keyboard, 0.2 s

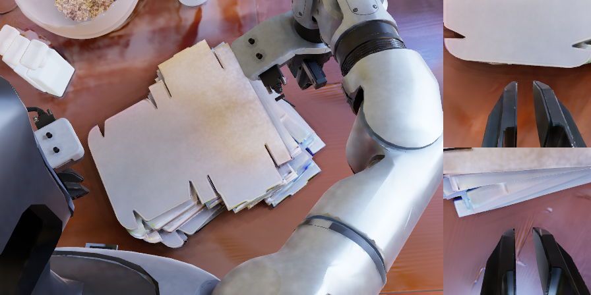R -56 663 318, -26 96 -11, -37 1 93, 14. L -341 657 196, 32 93 17, 48 -1 -88, 13. Camera 721, -22 92 33, 97 23 0

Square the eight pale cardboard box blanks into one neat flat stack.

R> a3 f3 w2 q2 x1 L> d1 f3 e1 j1 x1
